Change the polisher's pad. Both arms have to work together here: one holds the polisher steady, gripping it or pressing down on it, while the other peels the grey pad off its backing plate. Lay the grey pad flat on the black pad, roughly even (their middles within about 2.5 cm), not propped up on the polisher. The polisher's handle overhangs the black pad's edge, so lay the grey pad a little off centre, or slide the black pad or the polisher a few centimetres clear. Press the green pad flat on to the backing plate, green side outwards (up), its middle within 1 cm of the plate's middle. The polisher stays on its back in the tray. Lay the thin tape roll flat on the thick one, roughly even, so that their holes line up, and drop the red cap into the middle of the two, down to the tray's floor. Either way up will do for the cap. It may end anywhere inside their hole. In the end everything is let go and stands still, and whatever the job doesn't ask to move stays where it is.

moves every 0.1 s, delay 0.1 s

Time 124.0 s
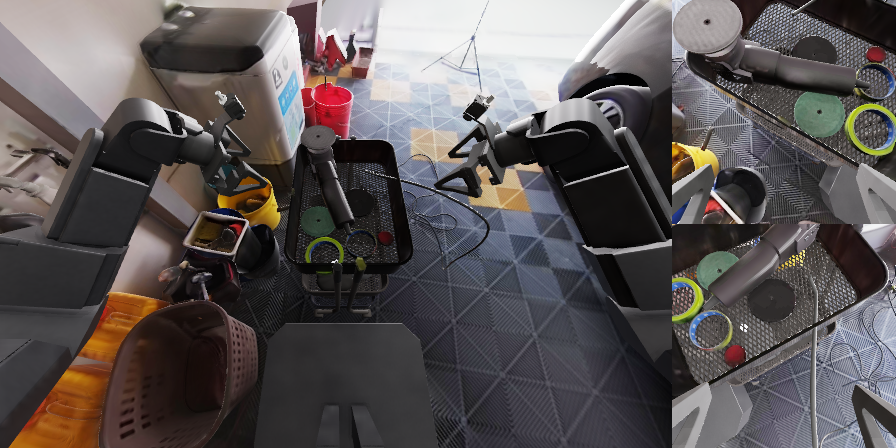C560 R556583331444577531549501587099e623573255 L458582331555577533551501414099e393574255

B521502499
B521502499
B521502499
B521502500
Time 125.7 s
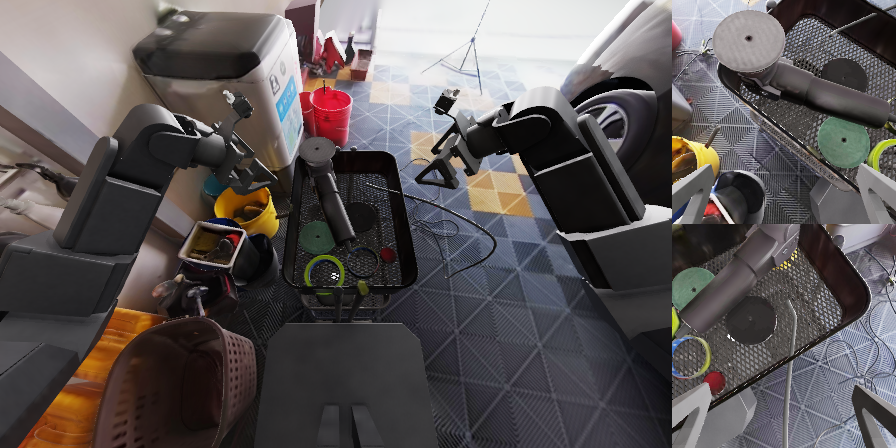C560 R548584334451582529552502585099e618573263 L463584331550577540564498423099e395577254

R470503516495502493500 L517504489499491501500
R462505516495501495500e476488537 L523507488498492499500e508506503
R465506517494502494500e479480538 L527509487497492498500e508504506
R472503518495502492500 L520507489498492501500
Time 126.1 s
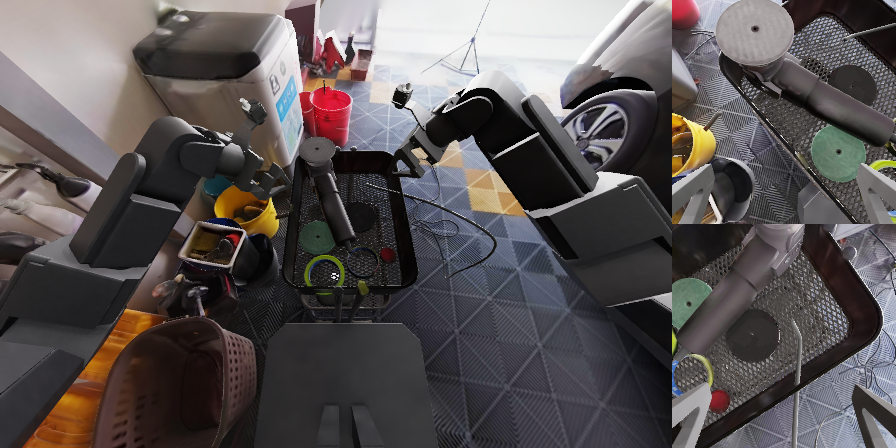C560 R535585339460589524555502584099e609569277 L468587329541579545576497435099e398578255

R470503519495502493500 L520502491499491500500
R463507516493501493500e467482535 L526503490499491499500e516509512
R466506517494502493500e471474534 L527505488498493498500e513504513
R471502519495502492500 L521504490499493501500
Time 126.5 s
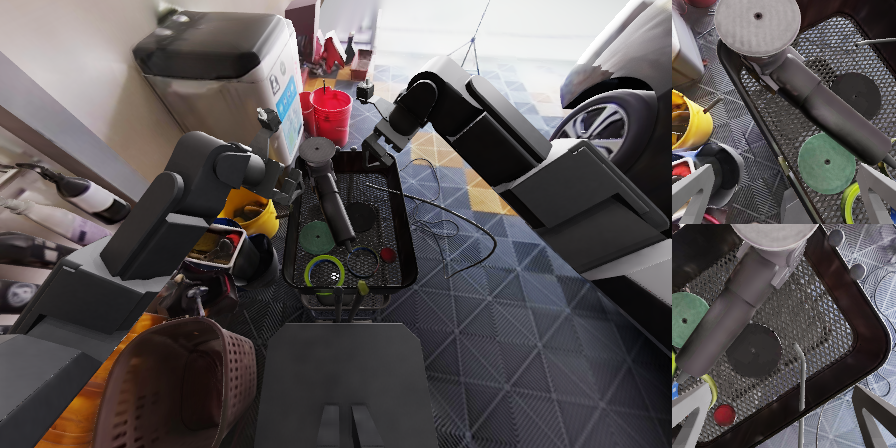C560 R523587345471594519557501582099e599562290 L474590326532581549586497449099e403581258

R470504518494503493500 L520499495500490500500
R467507515493502493500e464473528 L528500492499492498500e521506519
R468505516494502493500e461470527 L526502492499492498500e518501521
R471503520495504492500 L520500495500492501500
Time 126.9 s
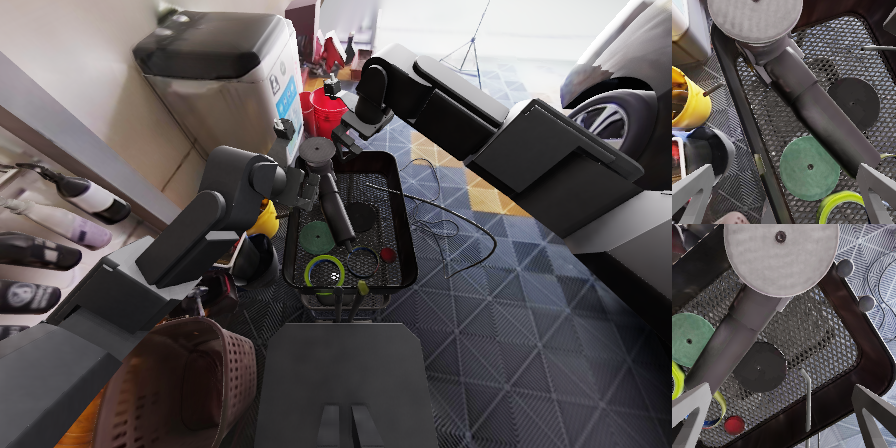C560 R511587351480597513559501581099e586552302 L479592324522583552594497465099e409583263

R471504519494504492500 L522501494499492499500
R472516515494503493500e456478515 L528504492498490499500e509444571
R478523515495503494500 L524503495499487503500e519413596
R492518510497503495500 L517520498500485506495e535444568
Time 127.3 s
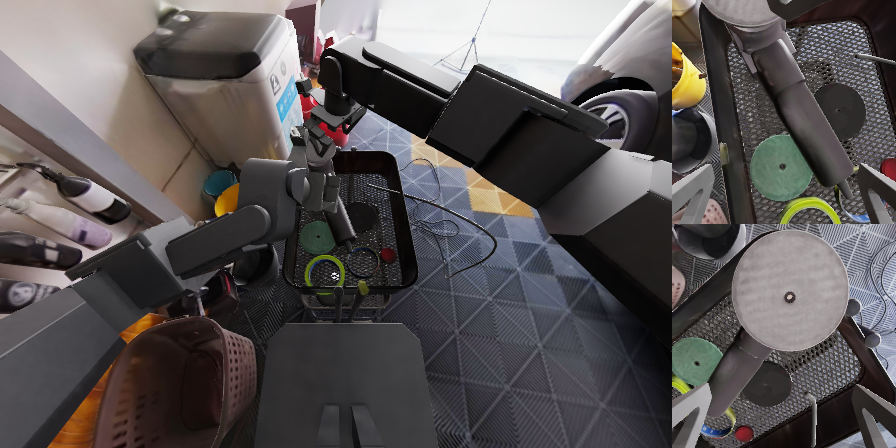C560 R498590357489599508561500580099e570543309 L488593321516584552598491483099e415576278

R500509505498503498500 L512520497499492506495e530476530
R502503502e498480503 L513514491496501504500
R504501502e499475504 L502489496
R510495506501501496500 L509503500501497500500e512504495
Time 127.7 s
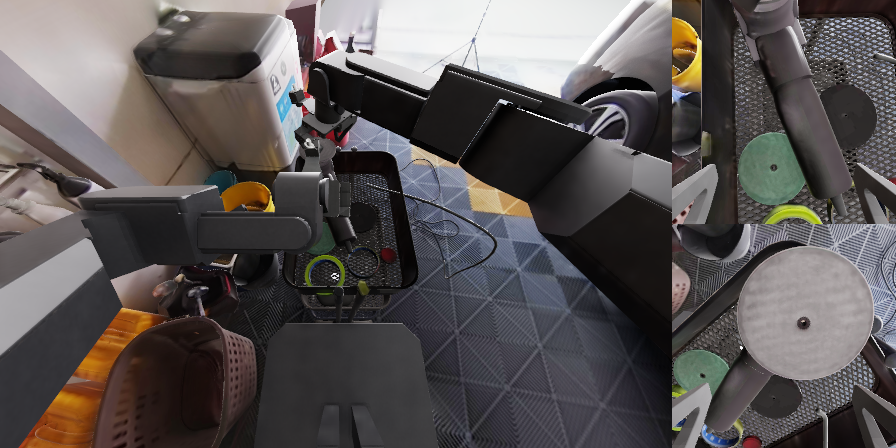C560 R494595357490599505561502579099e564540310 L492599320506585552600497494094e424563293

R508493505e501482501 L510506498500495498500
R507494504e501481501 L509512490495497499500
R508494504 L504498495498499501500
R508493507 L502494500
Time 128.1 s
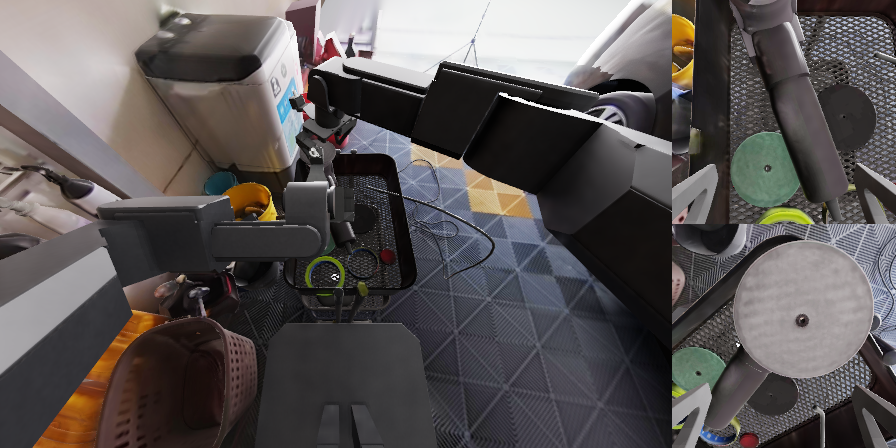C560 R492599361492600505561501579099e561540314 L491606324505585553600496497094e424570296

R508496504e501485500 L503492499e505491497
R506495503e500482500 L504490496
R506495502e499481500 L504489495e504489498
R506494502 L504489495e504488498
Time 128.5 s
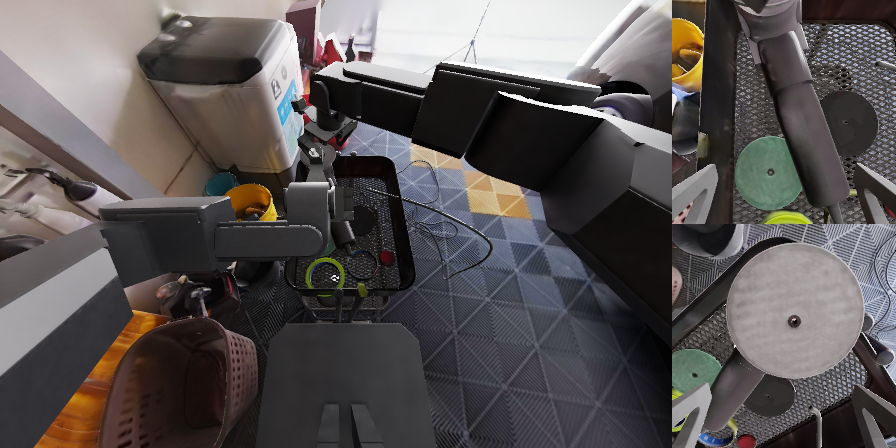C560 R493599359492600505561501579099e561535312 L491603322503584554600497499094e424567292

R505492503 L505488496
R504492503e499482501 L505487495e503489500
R504494503e498482501 L513511493497494499500
R505493503 L512513495498493499500
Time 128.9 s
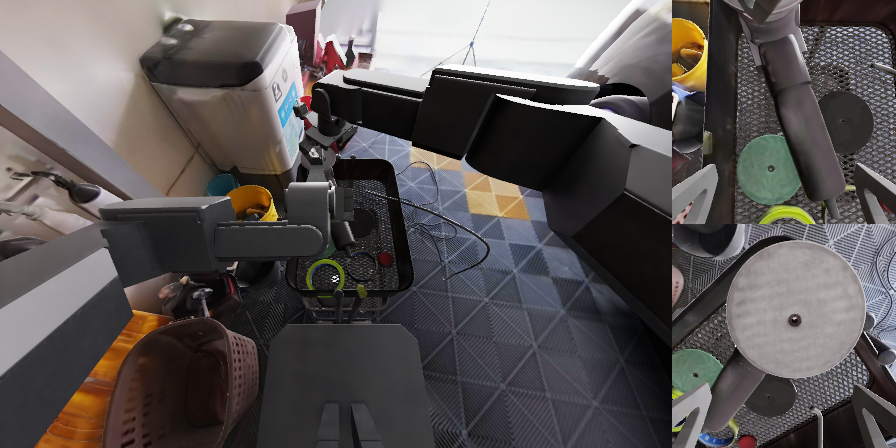C561 R499602355492600505562501578099e565535308 L496603319503584555600497500094e430567289

R502491504 L510514488494496500500
R500493502 L502497496
R501495501 L501489501
R499498499 L501488500
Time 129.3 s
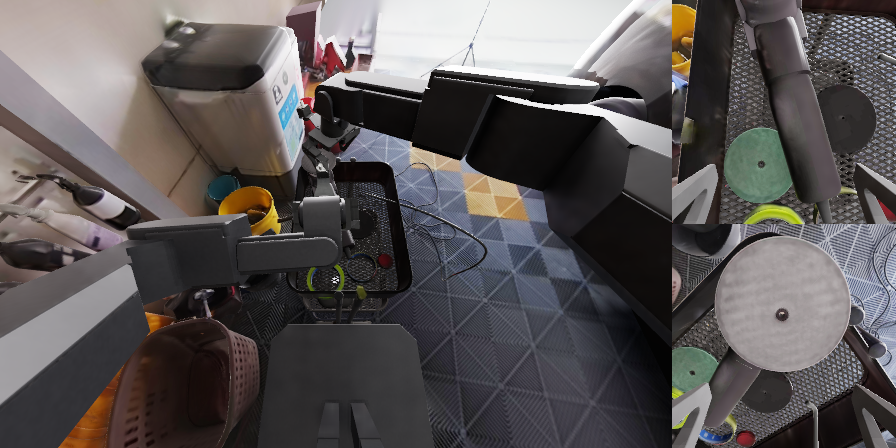C560 R497605359492600505563501577099e562537311 L495613319500586552600497505094e430577288

R499500498e495486500 L502488499
R498501498e494485500 L502488499
R498500496 L502488499
R496497498 L502489500
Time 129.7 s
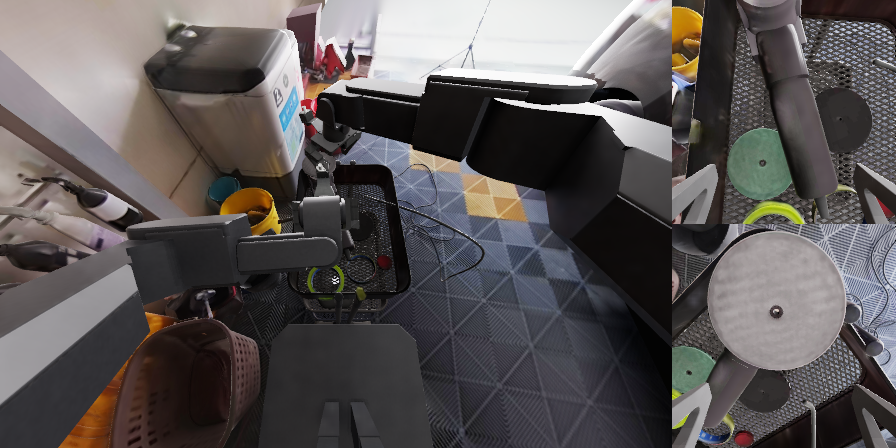C560 R496606359493600506563500578099e559534312 L493611319499586552600498506094e430575286

R495498497 L510513497499492500500
R496500497 L510514497499492500500
R498499497e495490500 L510511487494496500500e514506487
R498500496 L502490495
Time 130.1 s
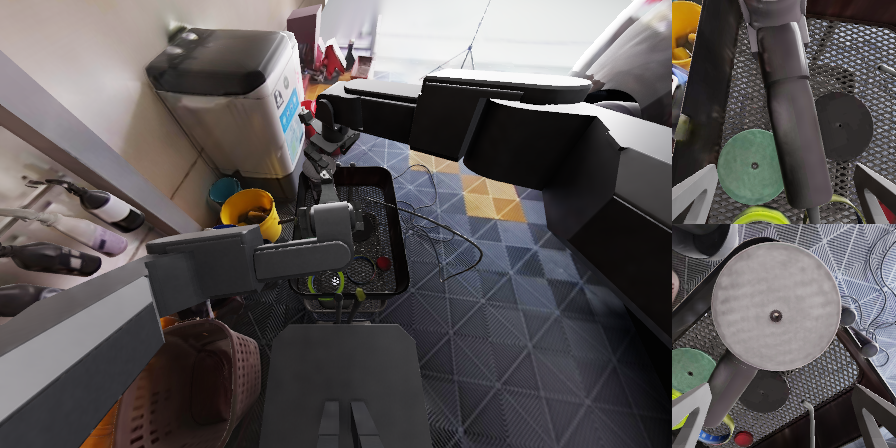C560 R495603362493600507563500578099e557531313 L495613321496586551599498512094e433576285

R498501495 L500483503
R497500495 L500484502
R498501495 L500483502
R498501496 L507503500500492500500
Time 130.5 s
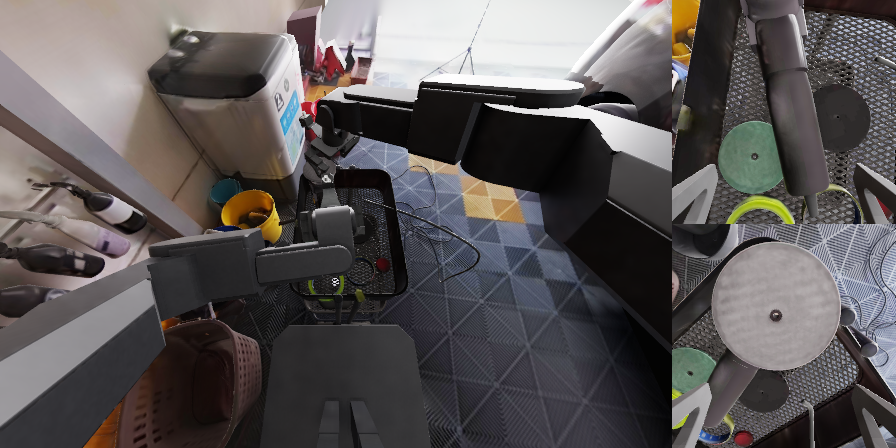C560 R492610362493600506563500578099e554535313 L493617320496586550599498512094e431581284

R499500496e495490499 L507503500500492500500
R498498497e495489499 L508502490496496499500
R499497498 L503492492
R499497499 L501486497
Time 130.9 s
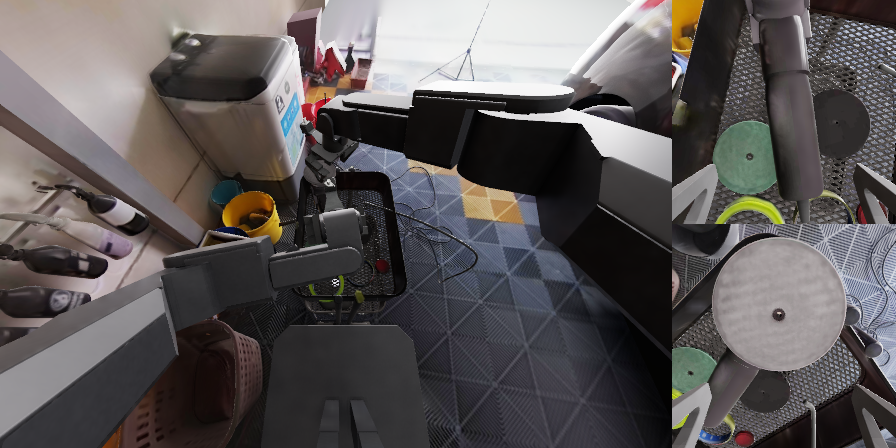C560 R498613360493600506563500577099e558536312 L500621320492586550598498518094e441585280

R500498498 L507503496498493500500
R500498499 L507503496498493500500
R500496500 L509502489496496499500
R500495501 L503490494
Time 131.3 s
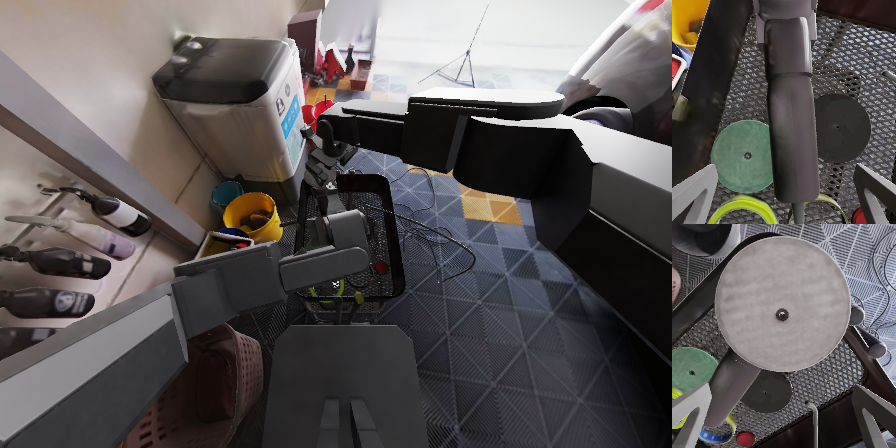C560 R496618359493600505563501578099e556539310 L500626318488586549597499525094e443589276

R500496500 L508499495499494500500
R501496500 L508499494498494500500
R500496500 L517508486495492499500
R500496500 L509503492497494500500e529528447
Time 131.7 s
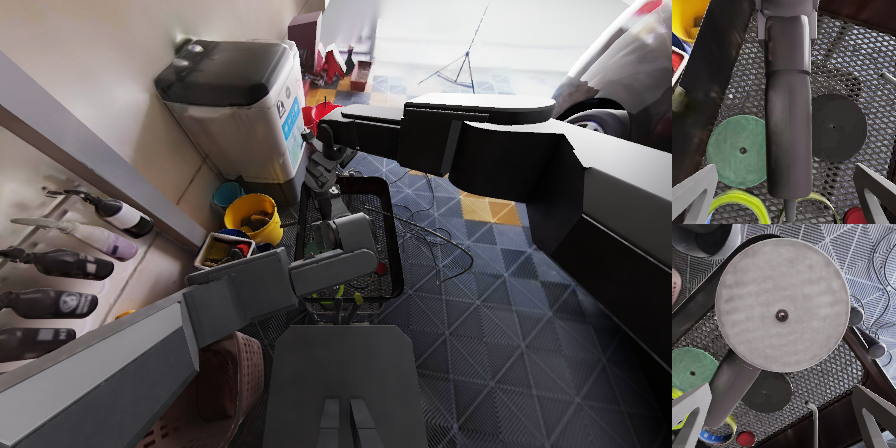C560 R496621360492600505563501578099e555541311 L502628320485586549595499531094e448593273

R500495500 L508509492497496499500e526530445
R499496501 L506523482493495494500
R500498501 L501517493
L500511499e509510481
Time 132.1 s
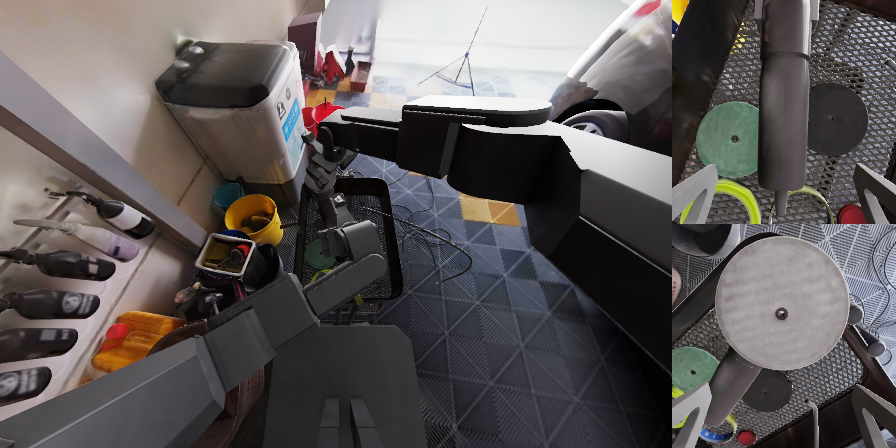C560 R493623360493600505562501578099e551542312 L501634318483587547594500535094e453602258

R500498501 L501509497e512511478
R500498501 L505513489497498498500
L505513491
L503510495
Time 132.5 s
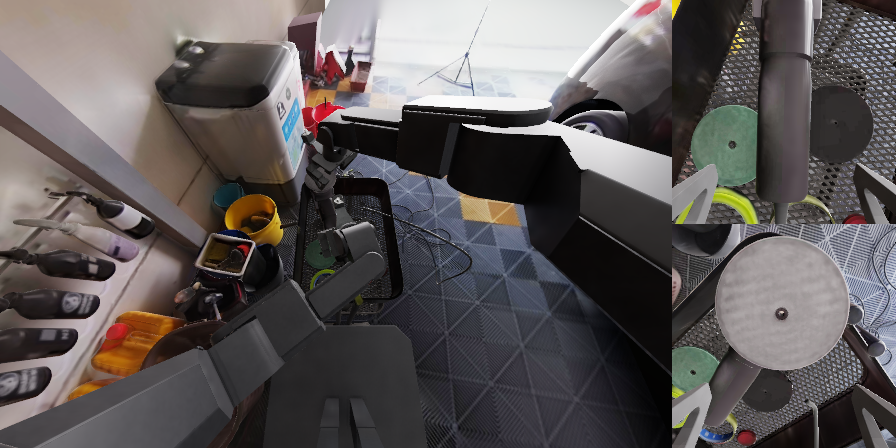C560 R493623360493600505562501578099e551542312 L500637319482586547594500535094e455604254

L503510493
L504508492e507505489
L504506492e506505490
L504503493
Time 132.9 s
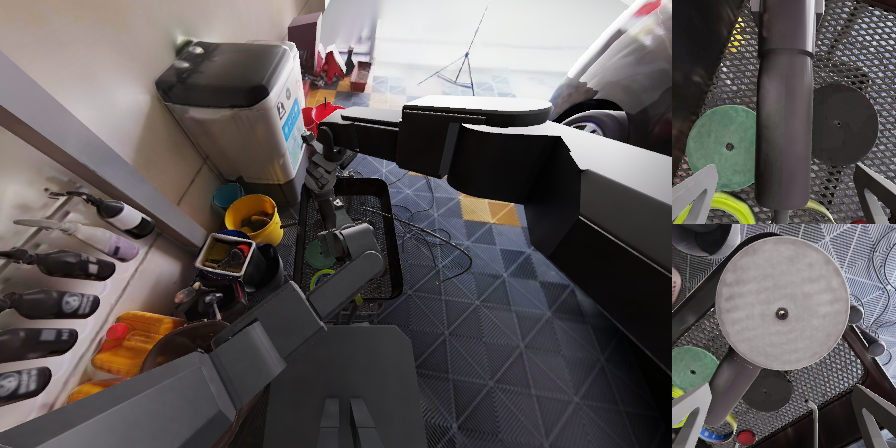C560 R493623360493600505562501578099e551542312 L500640319483587546594500535094e456604252

L503502495
L503502495
L503502494
L503501495
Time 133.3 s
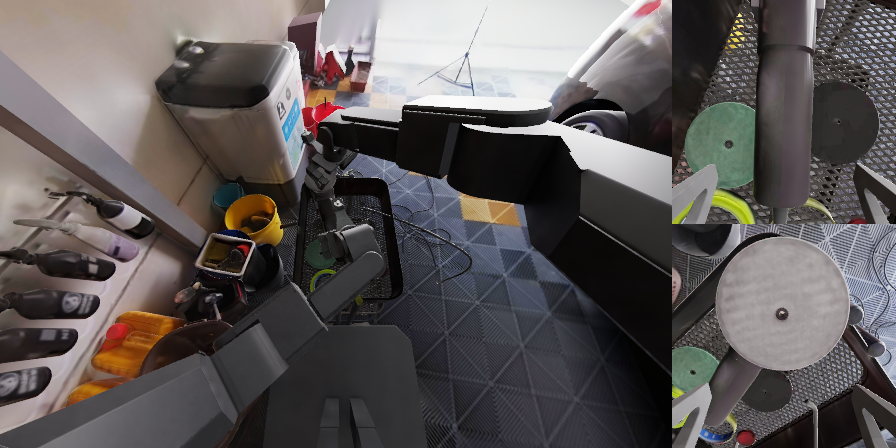C560 R493623360493600505562501578099e551542312 L501640318483587546593500536094e457604251

L501500497
hold
hold
R497507501 L499508504
R495515503501499500500 L497516508500501500500
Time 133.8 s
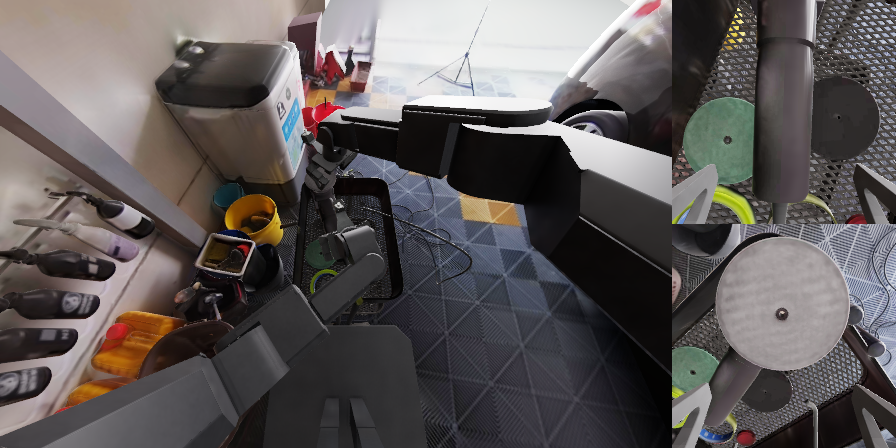C560 R492623360492600505562501579099e550542312 L501641318483587546593499536094e457605251

R495521503 L495522507
R496524500 L493522507498500501500
R499519500 L495520507
R503512502 L496517506498501500500
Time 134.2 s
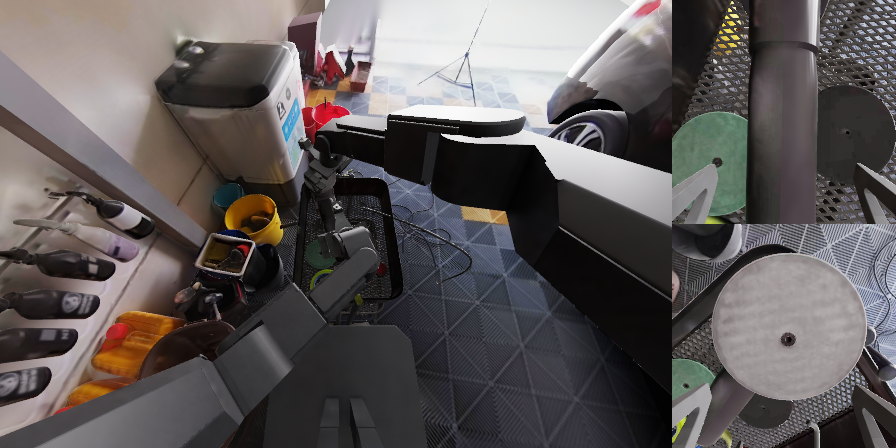C560 R490629361491599506560500580099e545545311 L500648322483587547594500534094e458605250

R503508503 L497513505e496496508
R502506501 L496506504e495496510
R500504498 L496498506
R499503497 L493493511502500502500
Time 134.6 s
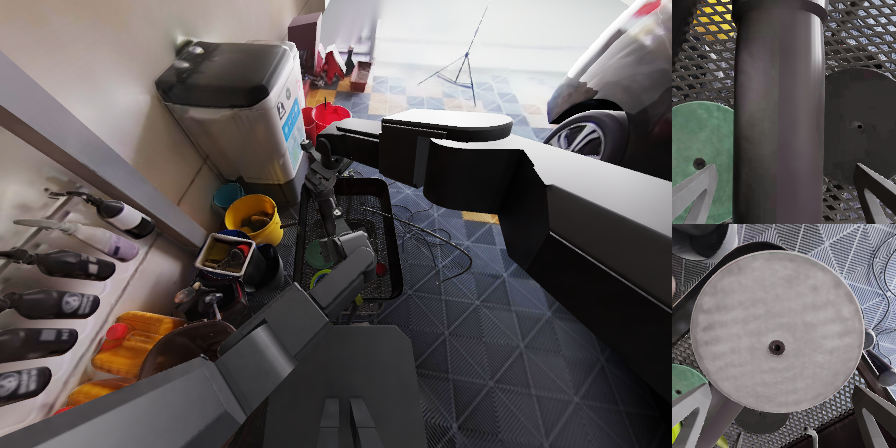C560 R491631362492599507561500579099e542546310 L501655321485589543594499534094e459605250

R499502498 L493494510502500502495
R499502498 L493495508502501502495
R499502498 L494496507502501502492
R499502498 L494496506501500501492
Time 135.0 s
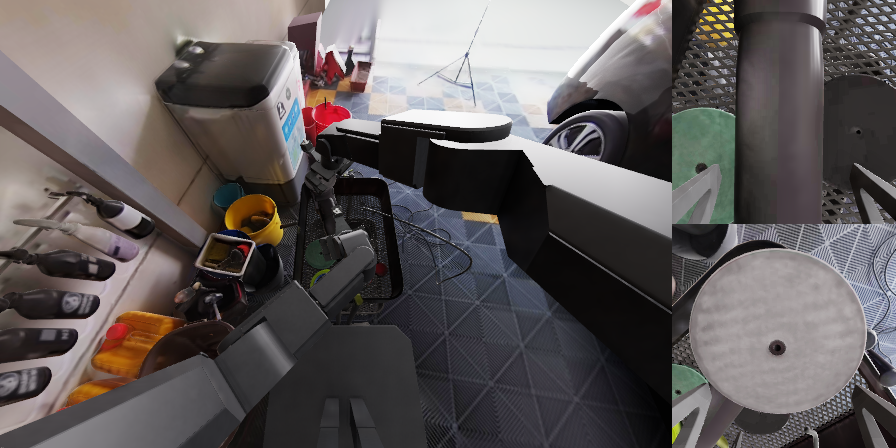C560 R491632362492599506561500579099e542546310 L500654322484588544594500533088e458605251

L498496504501500500492
L500497502501500500492
L500499500500500500492
L500499500500500500492
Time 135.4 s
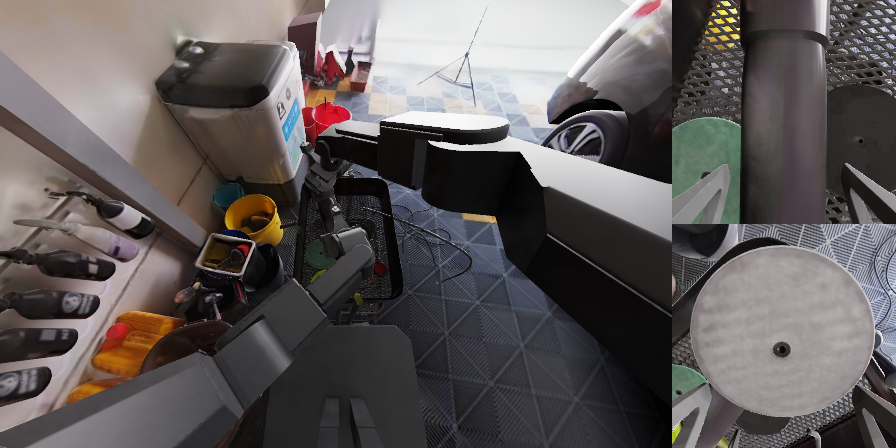C560 R490633362492600506561500579099e541546310 L499653323484588545594500533075e457604252

L500498500500500500492
L500498500500500500492
L500499500500500500492
L500499500500500500492
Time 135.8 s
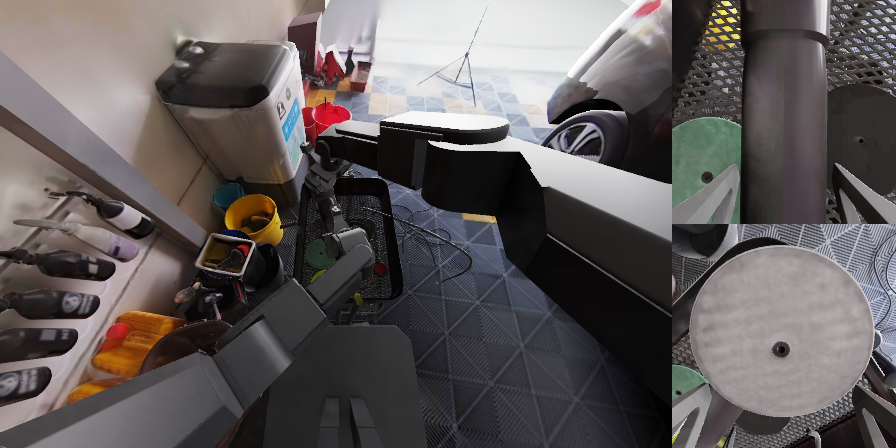C560 R490633362492600506561500579099e541546310 L499653323484588545594500533063e457604252

L500498501500500500492
L500499500500500500492
L500498501500500500495
L500499500500500500495
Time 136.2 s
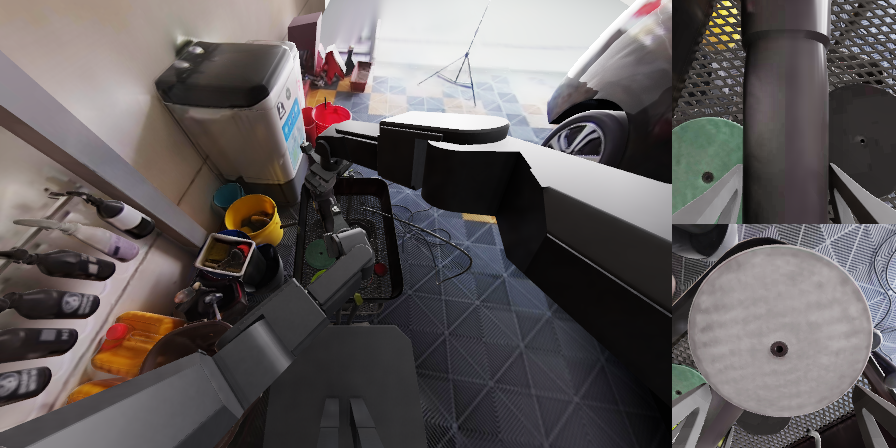C560 R490633362492600506561500579099e541546310 L499653323484588545594500533058e457604252

R498498502 L500498501500500500506
R496498504
R494498505
R494498505
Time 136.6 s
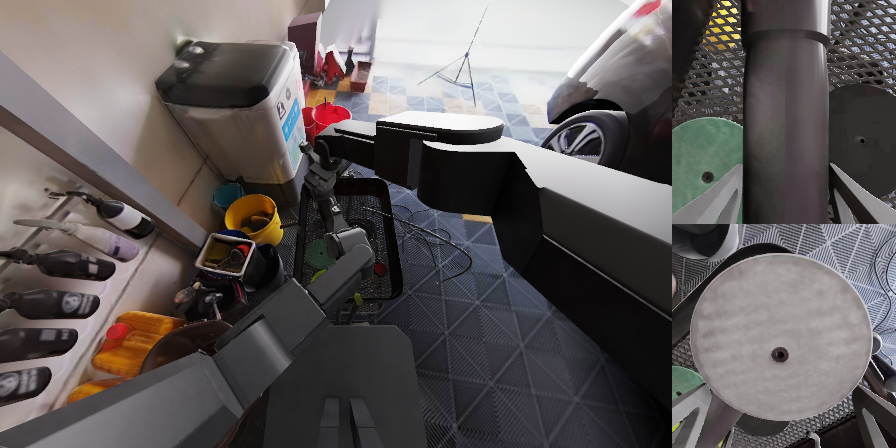C560 R489633362492600506561500579099e539546309 L499653323484588545594500533057e457604252

R497498506
R499499506 Le496496507
R501499504e496501498 Le496496507
R502499502e503503499 Le497498503
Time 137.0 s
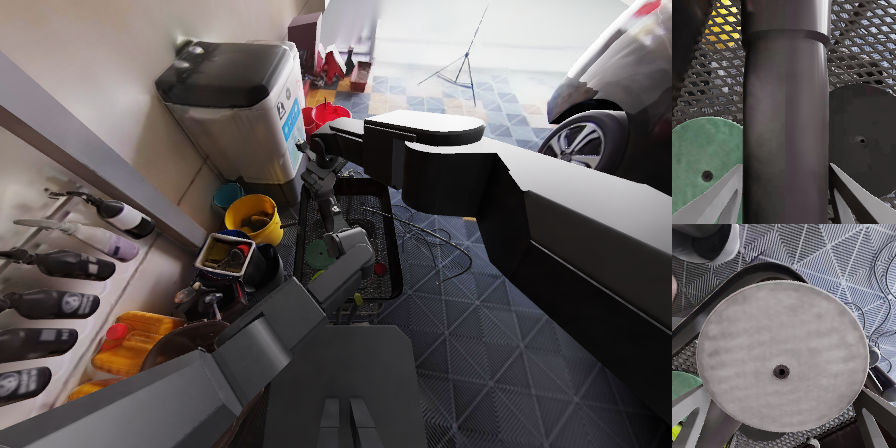C560 R487632364493600507560499580099e533546308 L499653323484588544594500534058e457604253

R499500498498502503500e507504500 Le499499500
Re506504500 Le499499500
R502499500e506503500 Le499499500
Re506503500 Le499499500
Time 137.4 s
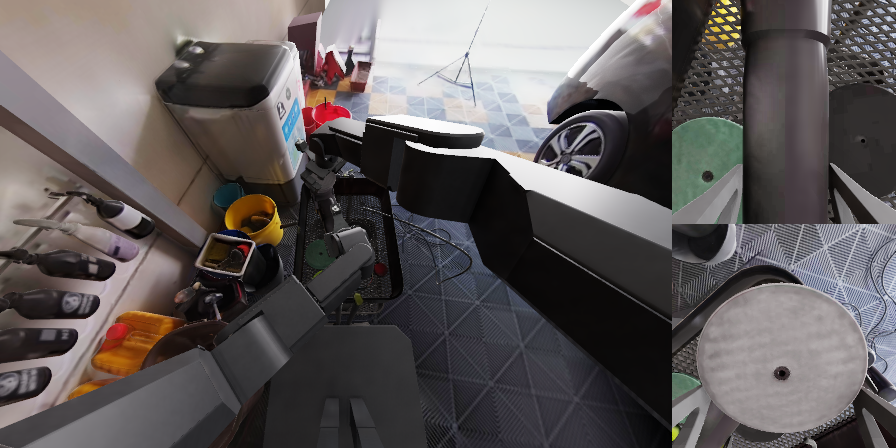C560 R487632364493599507560499580099e534547308 L499653323484588544594501534058e456604254

R503500500e506504500 Le499499500
Re505504499 Le499499500
R499499501
R498498502e497500499 Le498498501
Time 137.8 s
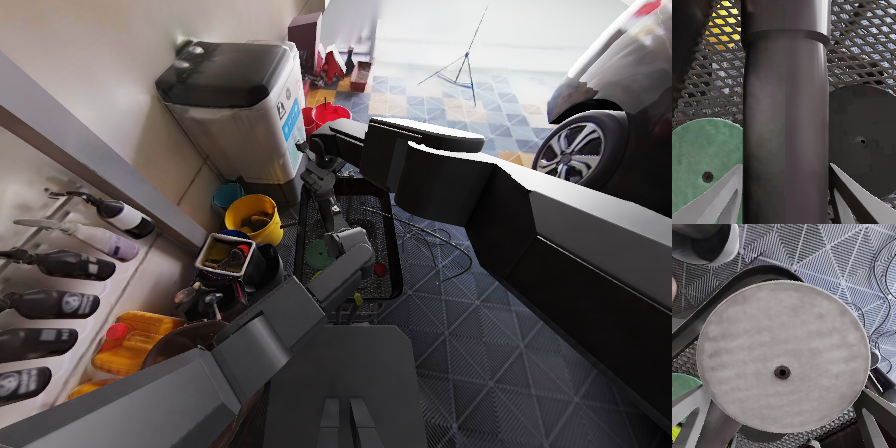C560 R487633364492599506561500579099e534549307 L499653323483588545594501533058e456604254

R501497503
R494497499
R496499498
R496498498
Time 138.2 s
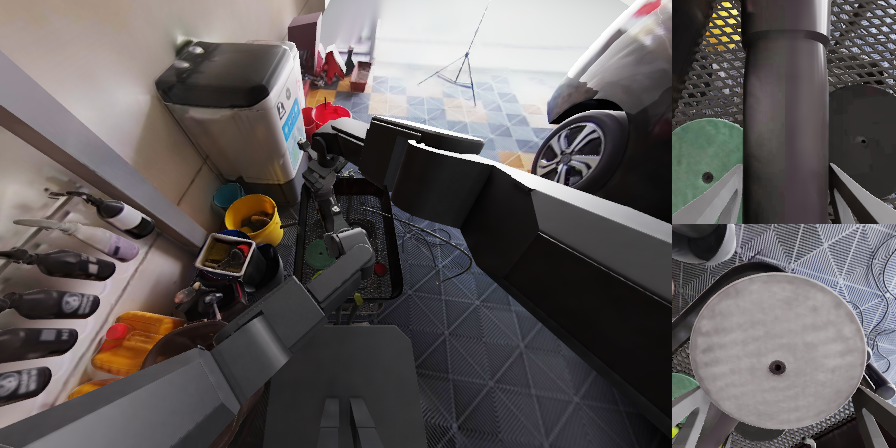C560 R488633365493600506561499579099e534549307 L499653323483588545594501533058e456604254

R496498498
R497498499
R497498499
R497498500
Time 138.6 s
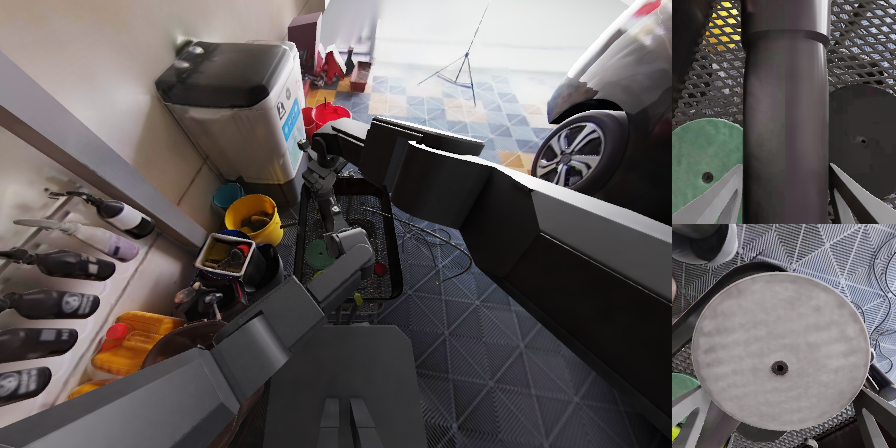C560 R488633365492600506562500579099e534549307 L499653323483588545594501533058e456604254

R497498500
R498498500
R502498501
R503498501
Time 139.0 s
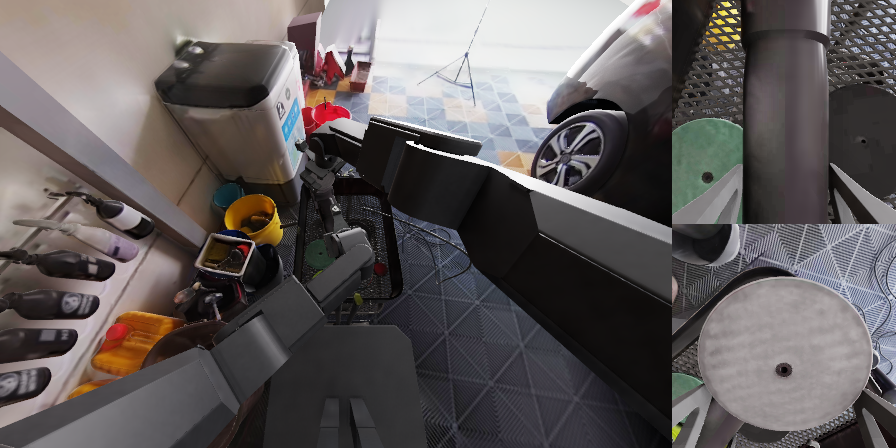C560 R486632364492599506561500579099e534549307 L499653323483588545594501533057e456604254

R503499501
hold
R502499501
R502499501
R502499501
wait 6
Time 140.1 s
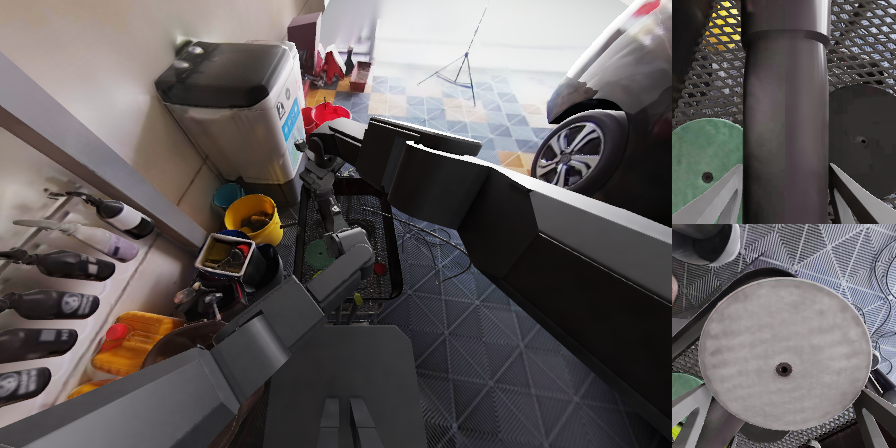C560 R486632364492599506561500579099e534549307 L499653323483588545594501533057e456604254

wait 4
R499499501502500502500
R497500502504501504500
R497501501504500505500
R496502498504499506500
R495501497502499504500
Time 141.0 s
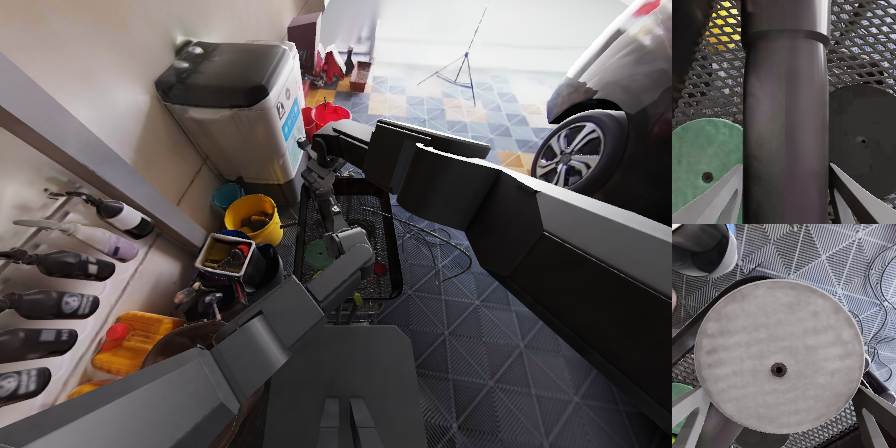C560 R486633366487599511562499578099e538551307 L499653323483588545594501533057e456604254

R496499497
R496498499
R496498499
R496498499
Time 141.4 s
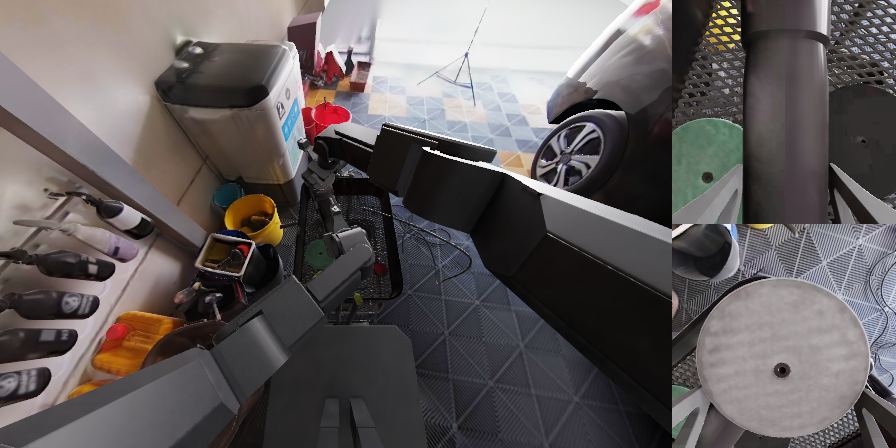C560 R486633366485598512562500579099e540552307 L499653323483588545594501533057e456604254

R496498499
R497498499
R498498499
R497498499
R497499498
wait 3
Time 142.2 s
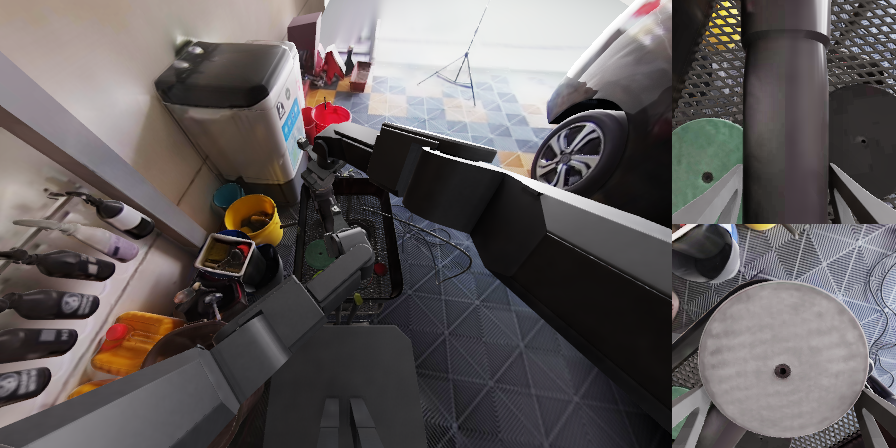C560 R486633366485598512562500579099e540552307 L499653323483588545594501533057e456604254

hold
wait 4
R499498502 L500499500500500500490
R498498503
R500498504
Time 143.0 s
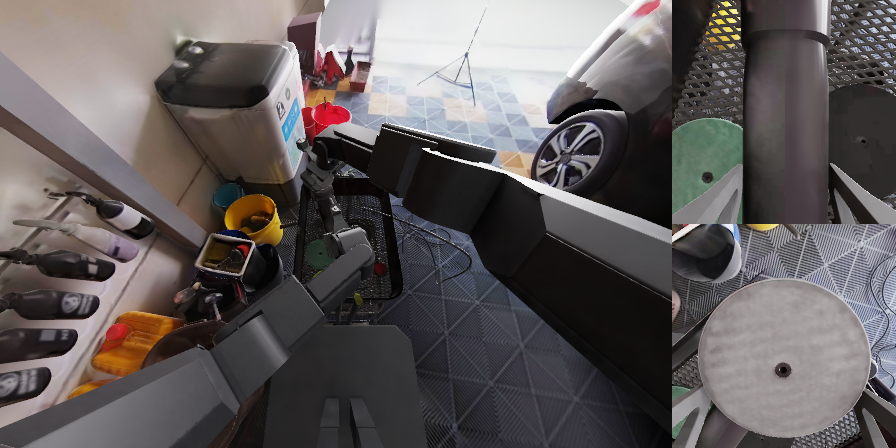C560 R485633365484598512561500579099e540552307 L499653323483588545594501533057e456604254

R500497503
R501497503501501500493
R501497503501500500493
R501496503501500500486
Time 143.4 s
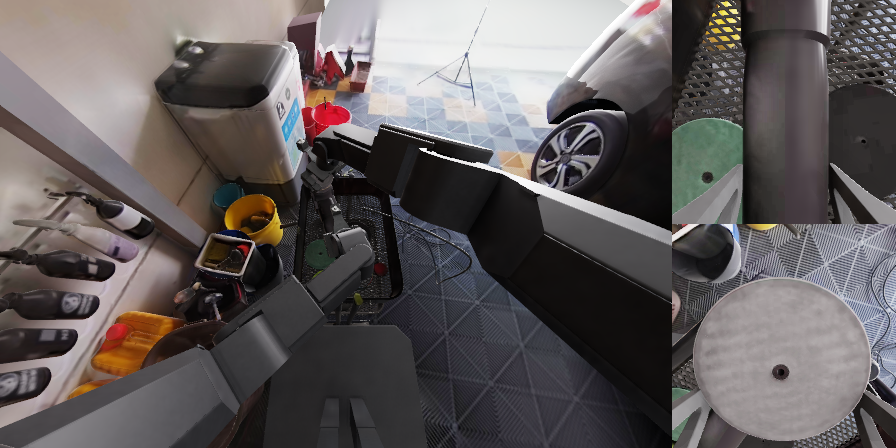C560 R485634365484598512562500579096e539552307 L499653323483588545594501533057e456604254

R502497503500501499493
R502498502500500499486
R501498502500500500493
R501498501500500500493
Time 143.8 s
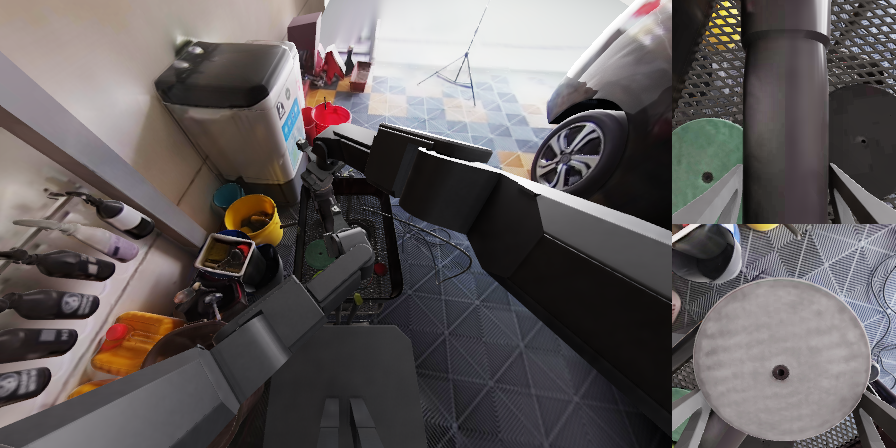C560 R485634365484598511561501579096e539552307 L499653323483588545594501533057e456604254

R501495501500501499493
R500493501
R499491501503500498490
R496488501506499497490
